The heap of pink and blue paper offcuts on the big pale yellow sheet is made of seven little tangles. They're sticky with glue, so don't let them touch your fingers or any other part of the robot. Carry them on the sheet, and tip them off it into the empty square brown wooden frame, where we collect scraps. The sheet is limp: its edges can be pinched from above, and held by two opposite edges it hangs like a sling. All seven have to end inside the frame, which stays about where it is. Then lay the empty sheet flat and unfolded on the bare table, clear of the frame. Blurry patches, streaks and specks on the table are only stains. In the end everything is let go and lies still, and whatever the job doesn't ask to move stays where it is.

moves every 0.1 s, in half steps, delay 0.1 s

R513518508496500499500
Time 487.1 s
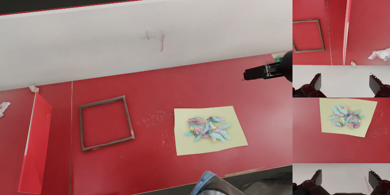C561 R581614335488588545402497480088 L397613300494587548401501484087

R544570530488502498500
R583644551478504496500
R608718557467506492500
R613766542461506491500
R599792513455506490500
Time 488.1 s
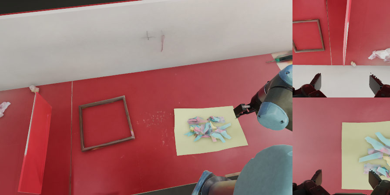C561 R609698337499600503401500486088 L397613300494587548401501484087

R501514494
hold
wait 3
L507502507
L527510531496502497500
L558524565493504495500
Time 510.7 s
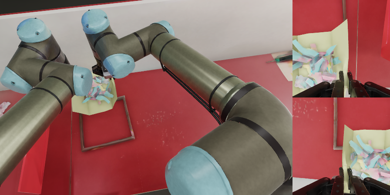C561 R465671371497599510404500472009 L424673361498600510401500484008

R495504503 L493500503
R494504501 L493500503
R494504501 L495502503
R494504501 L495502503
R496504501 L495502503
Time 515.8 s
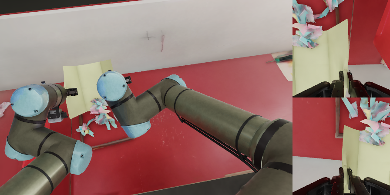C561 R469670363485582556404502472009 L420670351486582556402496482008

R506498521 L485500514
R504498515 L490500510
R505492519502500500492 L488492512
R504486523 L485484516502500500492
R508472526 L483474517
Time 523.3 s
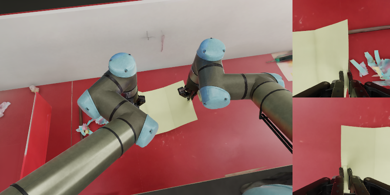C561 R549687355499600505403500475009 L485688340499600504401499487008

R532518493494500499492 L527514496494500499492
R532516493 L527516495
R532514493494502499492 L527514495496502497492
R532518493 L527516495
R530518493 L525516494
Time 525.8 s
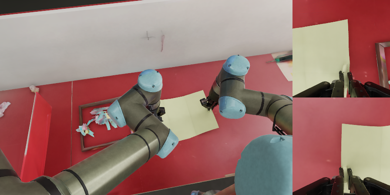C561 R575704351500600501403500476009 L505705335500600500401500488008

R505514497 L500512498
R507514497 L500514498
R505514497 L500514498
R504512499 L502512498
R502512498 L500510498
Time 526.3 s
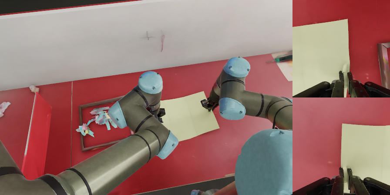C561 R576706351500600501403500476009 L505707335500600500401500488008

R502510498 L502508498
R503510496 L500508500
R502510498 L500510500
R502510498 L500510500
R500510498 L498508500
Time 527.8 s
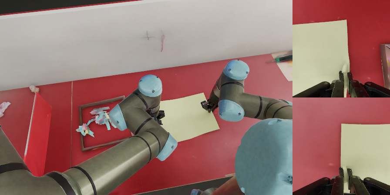C561 R577710351500600501403500476009 L505711335500600500401500488008

R499504496
R499504496
R499504496
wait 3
R498504498498500500531 L500502500500500500531
R498504498498500500531 L500502500500500500531
R498504498498498500531 L500502500500500500531
R500502500500498500520 L500502500500500500520
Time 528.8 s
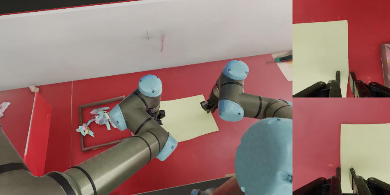C561 R577711351500600500403500476025 L505711335500600500401500488026

R500502500500500500508 L500502500500500500507
hold
hold
hold
hold
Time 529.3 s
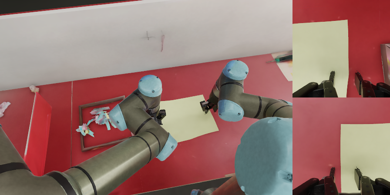C561 R577711351500600500403500476040 L505711335500600500401500488040

hold
hold
hold
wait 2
R500490500 L500490500
R500480500 L500480500
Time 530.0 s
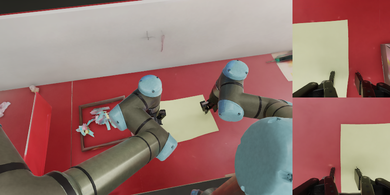C561 R577711351500600500403500476040 L505711335500600500401500488040

R500454500 L500456500
R502438502 L502436502
R501412504 L502410502
R501398504 L502396502
R501384504 L502382502
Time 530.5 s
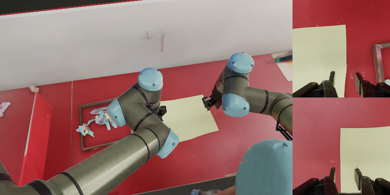C561 R577696350500600499403500476040 L505697335500600500401500488040

R502382502 L502380502
R502380502 L502378502
R502380502 L502380502
R502382502 L500380502
R502382502 L500380502
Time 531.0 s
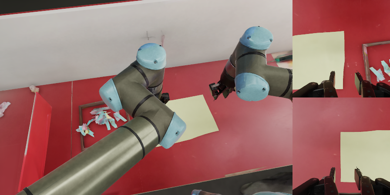C561 R577673351500600499403500476040 L505674335500600500401500488040

R502424502 L500422502
R502464502 L500464502
hold
hold
hold
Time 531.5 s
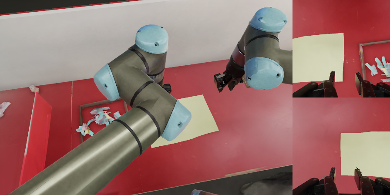C561 R577661351500600500403500476040 L505662335500600500401500488040

hold
hold
hold
hold
hold
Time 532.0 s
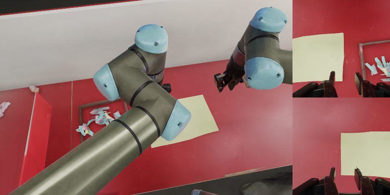C561 R577661351500600500403500476040 L505661335500600500401500488040

hold
hold
hold
hold
hold
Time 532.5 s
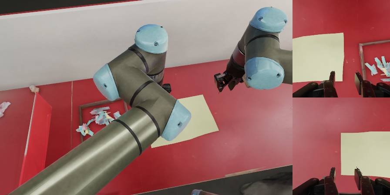C561 R577661351500600500403500476040 L505661335500600500401500488040

done
